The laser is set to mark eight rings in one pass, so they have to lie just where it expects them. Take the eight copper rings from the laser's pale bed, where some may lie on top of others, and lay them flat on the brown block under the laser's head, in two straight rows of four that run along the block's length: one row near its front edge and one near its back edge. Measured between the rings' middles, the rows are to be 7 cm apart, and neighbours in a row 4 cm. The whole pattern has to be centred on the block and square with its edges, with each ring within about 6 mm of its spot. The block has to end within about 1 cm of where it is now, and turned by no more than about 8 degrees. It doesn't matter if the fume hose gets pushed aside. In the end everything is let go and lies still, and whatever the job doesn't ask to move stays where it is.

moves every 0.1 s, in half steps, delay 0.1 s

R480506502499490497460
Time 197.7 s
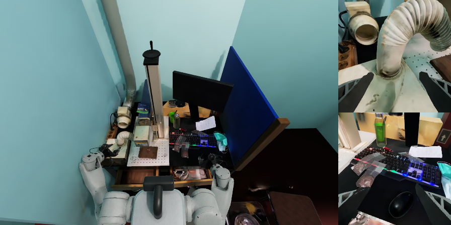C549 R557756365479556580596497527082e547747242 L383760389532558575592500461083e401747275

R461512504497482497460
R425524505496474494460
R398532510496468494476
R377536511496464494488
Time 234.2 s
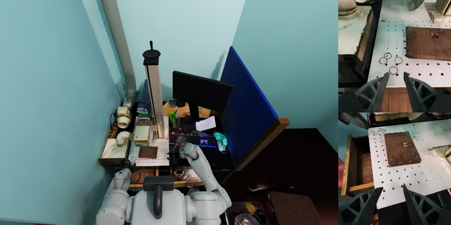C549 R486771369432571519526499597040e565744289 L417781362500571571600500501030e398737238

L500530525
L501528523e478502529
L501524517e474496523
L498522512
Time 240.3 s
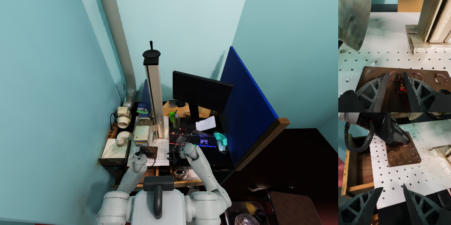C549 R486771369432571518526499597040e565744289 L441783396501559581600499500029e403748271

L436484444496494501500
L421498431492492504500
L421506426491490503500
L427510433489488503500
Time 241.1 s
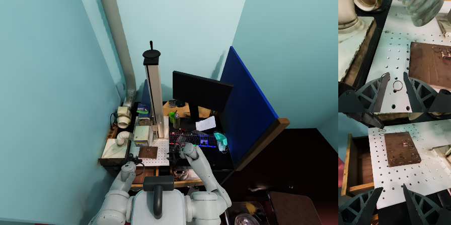C549 R486771369432571518526499597040e565744289 L417781375489568573599502513029e395741254

L484504484492492499500e486492504
L492498493
L498496499
L497496501
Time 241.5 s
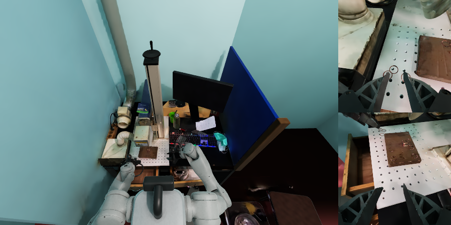C549 R486771369432571518526499597040e565744289 L414782372486571569598503517029e394741253

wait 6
L499510510
L496522520
L497530522
L498528518
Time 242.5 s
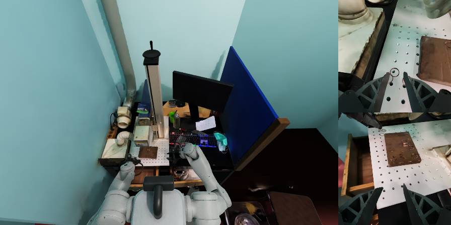C549 R486771369432571518526499597040e565744289 L413784374486571569598503517029e393741255

L500526513e488496517
L499524508e488494513
L497518503
L499514502
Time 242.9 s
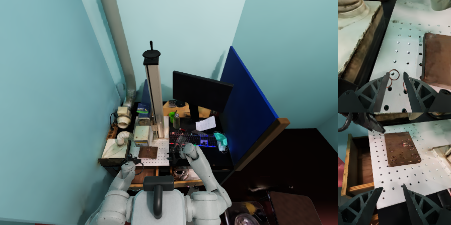C549 R486771369432571518526499597040e565744289 L413789377486571569598503517029e392741258

L499508502
L500506500
L501506498
L501506498
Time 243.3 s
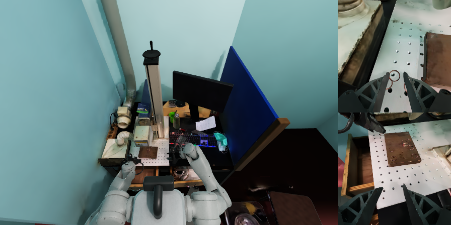C549 R486771369432571518526499597040e565744289 L413789377486571569598503517029e392741258

L501506498
L501506498
L501506496
L501506496
L501506496500500500484
L501506496500500500484
L499504496497500501490
L497502497
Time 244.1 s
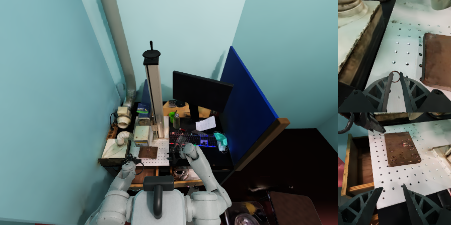C549 R486771369432571518526499597040e565744289 L413789378486570570599503517017e392741258

L497490497
L499476497
L500462500502500501507
L501450504
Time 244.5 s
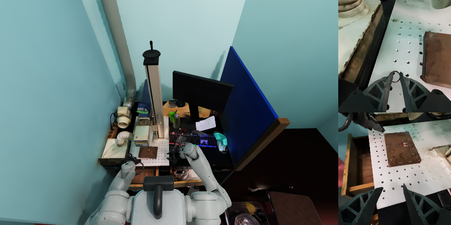C549 R486771369432571518526499597040e565744289 L413788376486572568599504517017e392741258

L499464504
L499476504e482490509
L501488503e482490509
L501488504
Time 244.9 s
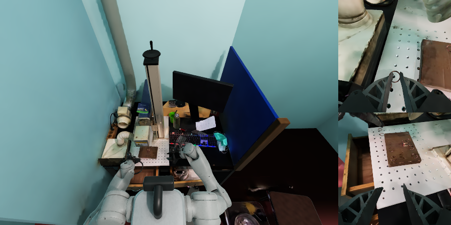C549 R486771369432571518526499597040e565744289 L413783376486571568598503517017e391740258

L501492504
L501492504
L501492504
L501492504
L501494504
L499496502
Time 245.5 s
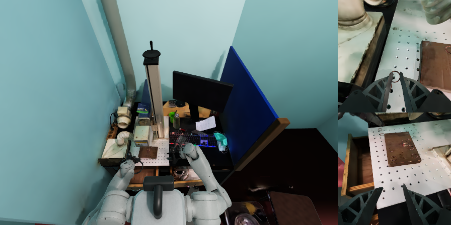C549 R486771369432571518526499597040e565744289 L413782377486571569599504517017e390739259

hold
hold
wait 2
L520498502501504498500
L541498503499510497500
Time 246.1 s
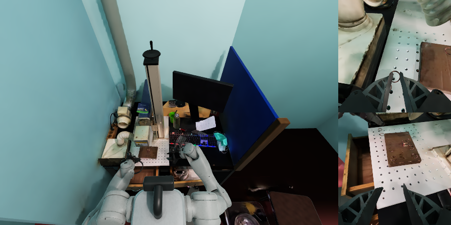C549 R486771369432571518526499597040e565744289 L413782377486571569599503517017e390740259

L578496506499514496500
L604492510501516496500
L606496511502518494500e513514540
L593502511502518494500e504508539
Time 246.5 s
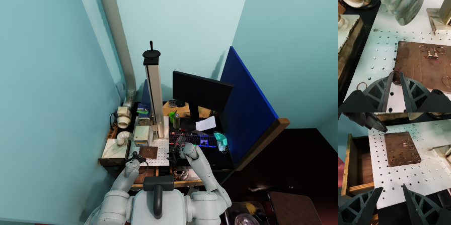C549 R486771369432571518526499597040e565744289 L429781378494571570600501507017e393742263

L556512508500512500500
L534522505500506500500
L518518502
L509514499
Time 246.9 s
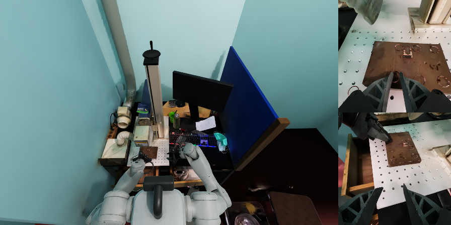C549 R486771369432571518526499597040e565744289 L439783379499570571600500500017e394743268

L504506501e491494508
L502504501e491494508
hold
hold
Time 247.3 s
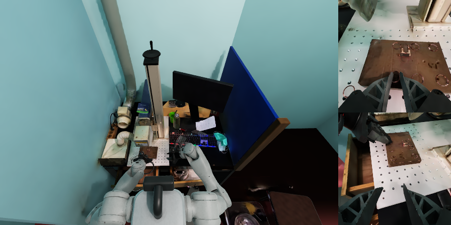C549 R486771369432571518526499597040e565744289 L440784379500570571600500500017e393743268

hold
L500500500498500499514
L502498501498500499513
L494484498500500500508
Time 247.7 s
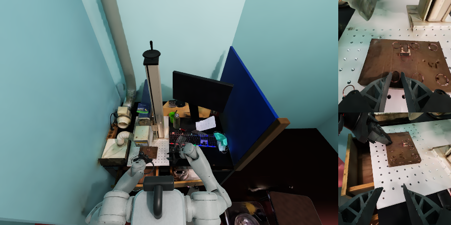C549 R486771369432571518526499597040e565744289 L440785379500571570600500500025e392742268

L489470494
L461474479500504500500
L437482467500508500500e422432462
L424498461499512502500e412412459
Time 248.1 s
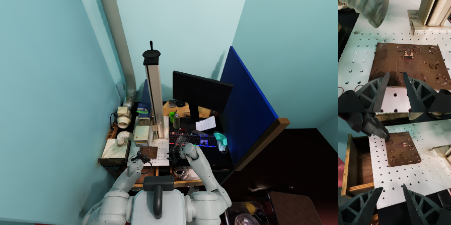C549 R486771369432571518526499597040e565744289 L435780377502571571600499498029e388738266

L428506462499514504500
L440514464497514503500
L453514470497514503500
L467514477497512501500
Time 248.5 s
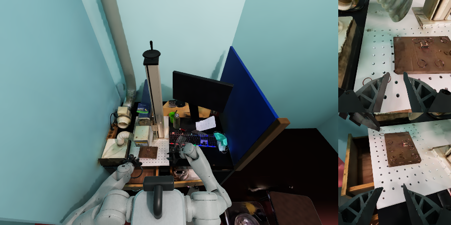C549 R486771369432571518526499597040e565744289 L423780371509570571599499489029e374722259

L474512483499510502500
L487508489499506502500
L494506494
hold
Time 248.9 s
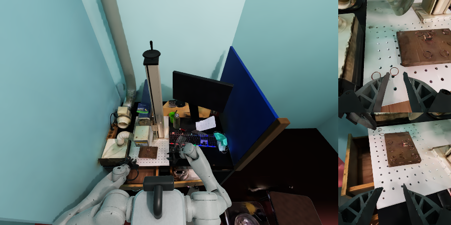C549 R486771369432571518526499597040e565744289 L419781369512570570599500483029e370715258

hold
L502514507
L503524518
L505528523
L505524523
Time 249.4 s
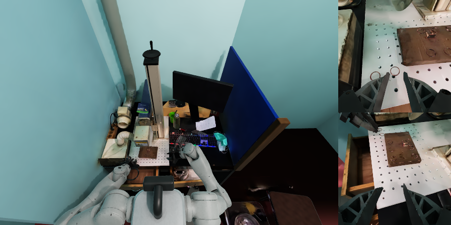C549 R486771369432571518526499597040e565744289 L419785371512571570599500483029e371717259

L505522516
L505520510
L504516506
L503512503
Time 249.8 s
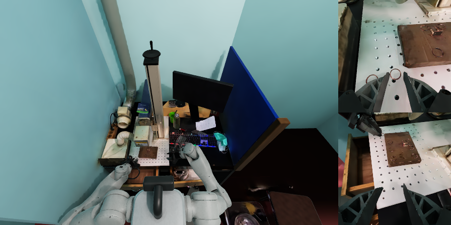C549 R486771369432571518526499597040e565744289 L419789373512571570599500483029e373721261

L504506501
L503506499
L503506497
L501506496
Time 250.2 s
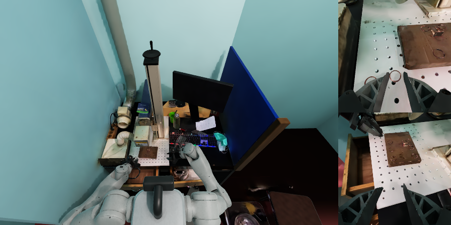C549 R486771369432571518526499597040e565744289 L420789374512570570599500483029e373722261

L501506496
L501506496
L501506496
L501506496
L501504496498500499484
L501504496498500499484
L501504496498500499490
L501504496
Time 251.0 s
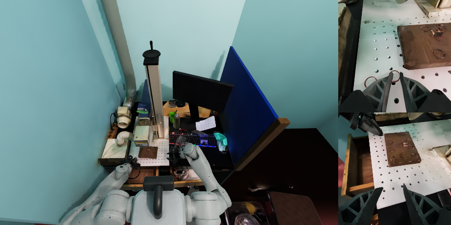C549 R486771369432571518526499597040e565744289 L420789374512570570599500483017e373722261

L501490496
L501476496
L500462500500500500506
L499454504
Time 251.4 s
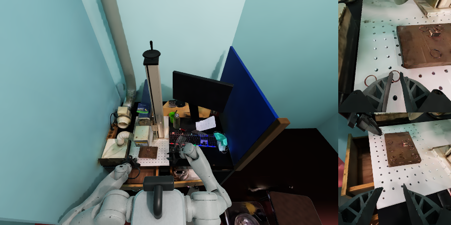C549 R486771369432571518526499597040e565744289 L420787373513571569599499483017e372721261

L501466503
L501478503
L500490500
L499492502
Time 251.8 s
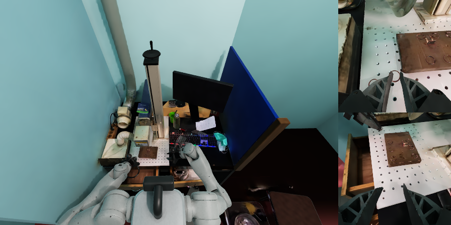C549 R486771369432571518526499597040e565744289 L420782373513571569599499483017e371719261

L499496502
L501494503
L501494503
L501494503
L499496502
hold
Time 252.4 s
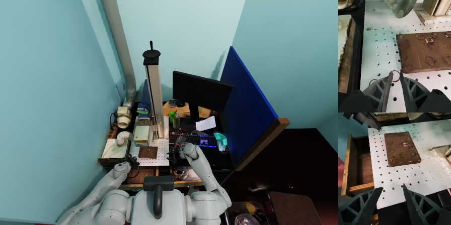C549 R486771369432571518526499597040e565744289 L420782373513571570599499483017e371719261

hold
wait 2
L509500518
L518498537
L534494572
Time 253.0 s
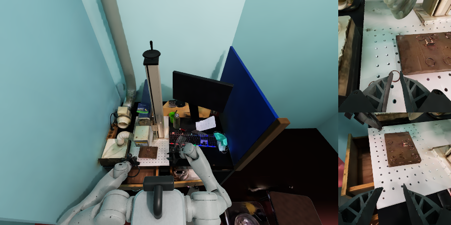C549 R486771369432571518526499597040e565744289 L421782375512571569598500483017e373721263

L543492596
L549490597
L543492589
L531504560
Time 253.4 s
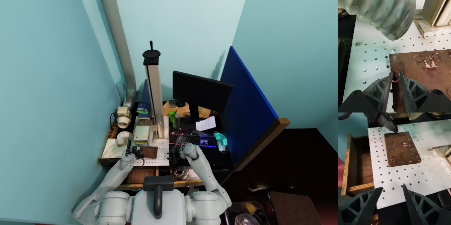C549 R486771369432571518526499597040e565744289 L428782391512571569599500483017e380732275

L519514538
L510516516e500496521
L506510506e493490515
L497504503
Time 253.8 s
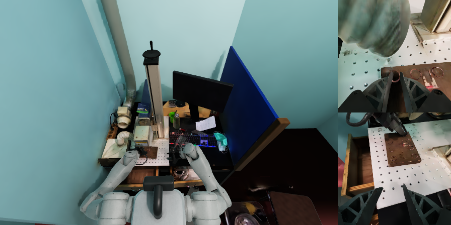C549 R486771369432571518526499597040e565744289 L432785397513571570599499483017e384735282

hold
hold
hold
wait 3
L500498500499500502514
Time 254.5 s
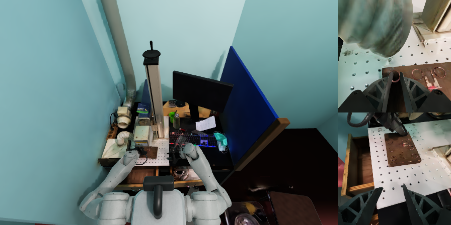C549 R486771369432571518526499597040e565744289 L431785397513571570599499483017e383734283

L500498500500500500512
L497486491500502500507
L491476482
L470478457500492500500
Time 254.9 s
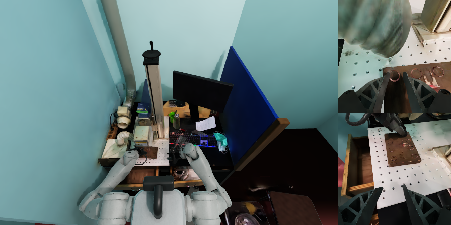C549 R486771369432571518526499597040e565744289 L431783396513571570598499482028e382733281

L452486432499484502500
L448498414497478501500e466466428
L444502411497472501500e475468427
L451510417497466501500
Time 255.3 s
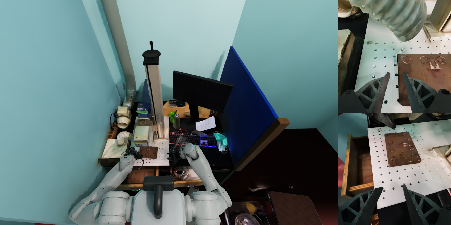C549 R486771369432571518526499597040e565744289 L422779384504570572600499496028e377729271

L459512426496464501500
L473514441496466499500
L479510455499466497500
L487508469499472497500
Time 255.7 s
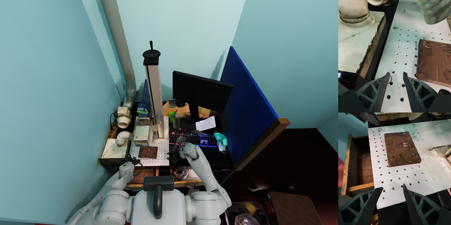C549 R486771369432571518526499597040e565744289 L413781372485571569598500521028e379729261

L492504479501476498500
L499502489500486500500
L506502496
hold
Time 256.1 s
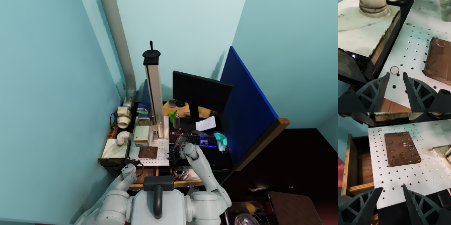C549 R486771369432571518526499597040e565744289 L411782368476571566594500534028e383733258

hold
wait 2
L498510508500494500500
L495522517500488500500
L495530522501484498500
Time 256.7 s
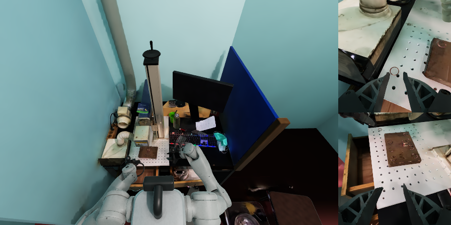C549 R486771369432571518526499597040e565744289 L411783369474571565593500537028e385735259

L495528522501482498500
L497524516500482500500
L498522512500484500500
L502518507500492500500
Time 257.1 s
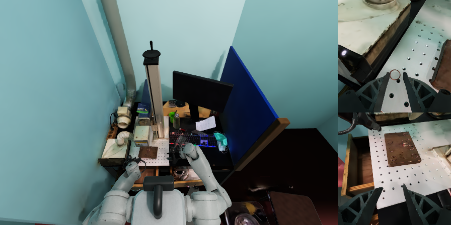C549 R486771369432571518526499597040e565744289 L410788372466571562588500548028e391741263

L501512503
L500508500e511506493
L501506498e511506493
L499506496
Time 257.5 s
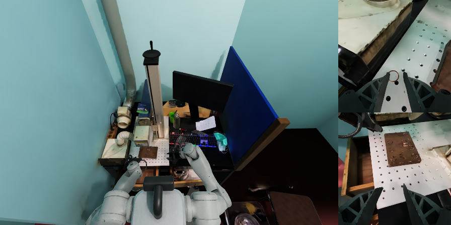C549 R486771369432571518526499597040e565744289 L410790373465570562587500550028e394743264

L499506496
L499506496
L499506496
L499506496
L499506496
L499506496498500499485
L499506496498500499485
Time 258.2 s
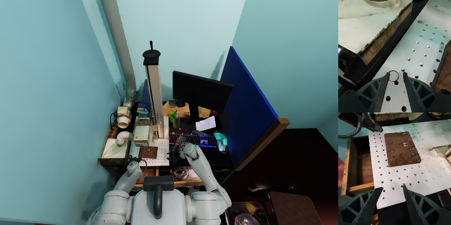C549 R486771369432571518526499597040e565744289 L410790373465570562587500550025e394743264

L501504498498500499491
L503504497
L501490498
L503476499
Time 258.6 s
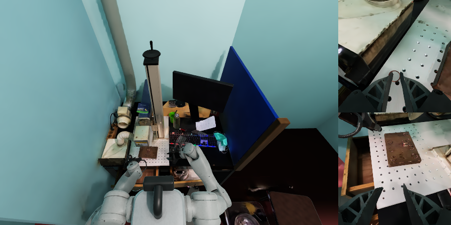C549 R486771369432571518526499597040e565744289 L410790373465571561587500550017e394743264

L500462500502500501506e513508494
L499452504e517510493
L499468502
L499480504
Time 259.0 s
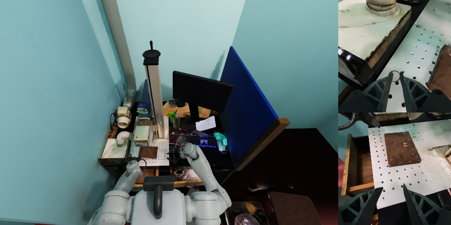C549 R486771369432571518526499597040e565744289 L410784373465571561587501549017e396744263

L497488503
L497490503
L497492503
L499492504
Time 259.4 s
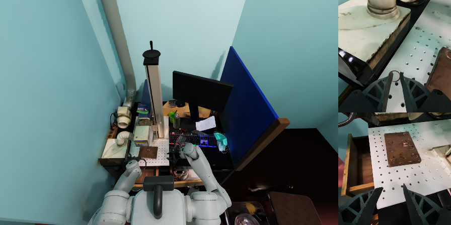C549 R486771369432571518526499597040e565744289 L410783373465571561587500550017e396744263

L499494504
L499494504
L499494504
L499496502
L499498502
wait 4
L515498505500514500500
L530498510500530500500
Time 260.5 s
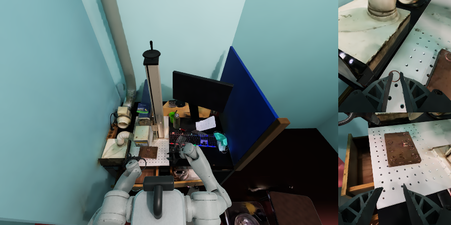C549 R486771369432571518526499597040e565744289 L411782373466571562588500548017e396744263

L553496517500544500500
L569498520497550501500
L569500522499548502500
L560504523502546501500
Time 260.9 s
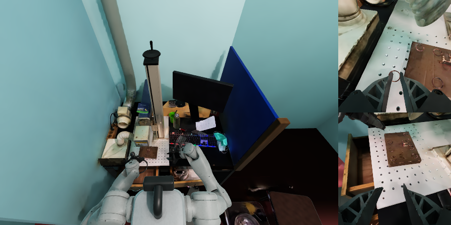C549 R486771369432571518526499597040e565744289 L422781377487571569598499520017e389739265

L536516513499532502500
L515522507499516502500
L508518502500506500500
L503512499
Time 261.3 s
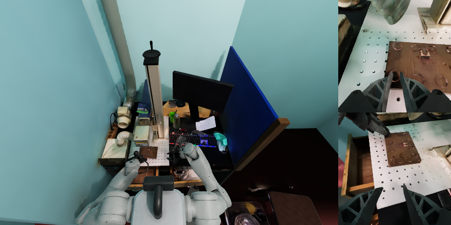C549 R486771369432571518526499597040e565744289 L429784380500571571600499501017e384736268

L501506498
L501504498
hold
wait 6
L500500500500500500523
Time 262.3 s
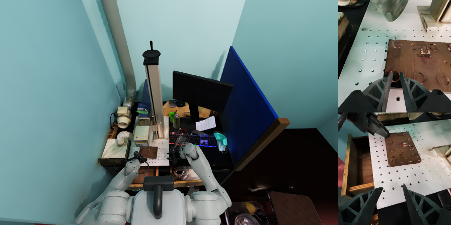C549 R486771369432571518526499597040e565744289 L430785380500571571600499500017e384736268

L500498500500500500523
L499484496500500500515
L501468492
L500454468
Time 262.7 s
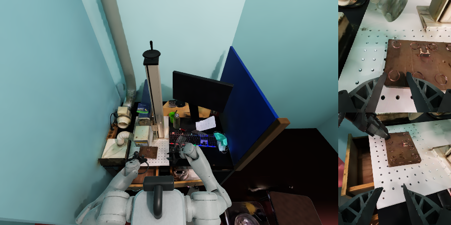C549 R486771369432571518526499597040e565744289 L430783379500571571600499500039e383735267

L499448445
L499460432
L499470432
L500480441
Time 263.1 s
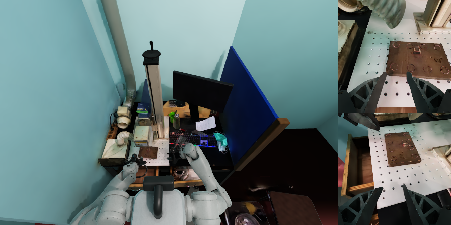C549 R486771369432571518526499597040e565744289 L430774369500570571600499500039e380730261

L499482451
L498488466
L499492477
L499496489
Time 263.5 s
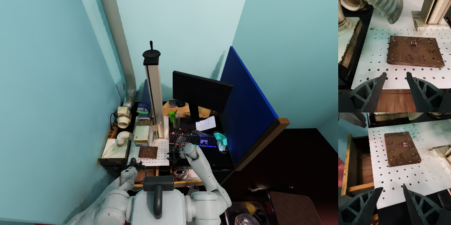C549 R486771369432571518526499597040e565744289 L430771361501571571600499500039e377725255

L499496497
L497496501
L497496501
hold
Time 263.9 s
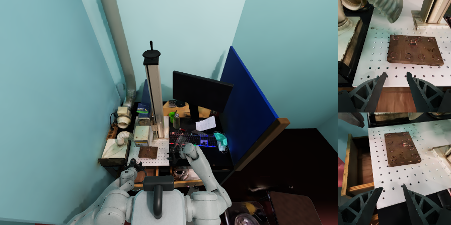C549 R486771369432571518526499597040e565744289 L430771360500571571600499500039e377724254

hold
hold
hold
hold
